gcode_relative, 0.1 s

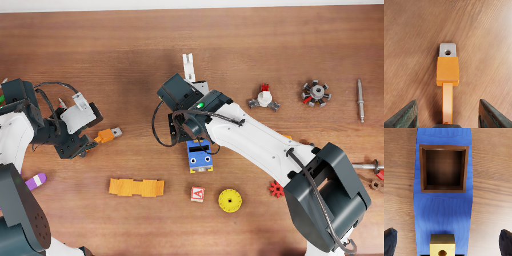R 336 1 93, 31 0 -95, 10 -99 3, 86. L 328 273 78, 24 -43 -87, -85 -52 3, 52. Camera 24 20 904, 36 0 -93, -3 -100 -1

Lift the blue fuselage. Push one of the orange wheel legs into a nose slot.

T1 G91 G1 X0.4 Y0.1 Z-0.1 A0.0 B0.0 C0.0 S85.1
T2 G91 G1 X0.0 Y0.0 Z0.0 A0.0 B0.0 C0.0 S51.4
